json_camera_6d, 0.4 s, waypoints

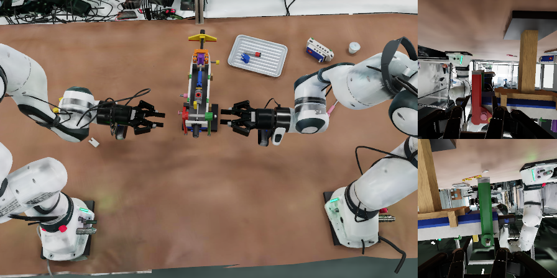R 52 -78 1116, -100 -6 3, -6 85 -52, 39. L -176 -70 1181, 99 12 10, 6 -88 48, 38. Camera 1221, 0 -43 -90
{"right": {"position": [0.052, -0.078, 1.116], "rotation": [-0.005, 0.520, 0.854, -0.062, 0.852, -0.519], "gripper": 0.039}, "left": {"position": [-0.176, -0.070, 1.181], "rotation": [-0.144, 0.465, 0.873, 0.061, -0.877, 0.477], "gripper": 0.038}}

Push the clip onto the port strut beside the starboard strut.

{"right": {"position": [0.069, -0.077, 1.104], "rotation": [-0.014, 0.514, 0.858, -0.047, 0.857, -0.514], "gripper": 0.039}, "left": {"position": [-0.251, -0.051, 1.194], "rotation": [-0.382, 0.307, 0.872, 0.198, -0.894, 0.402], "gripper": 0.038}}
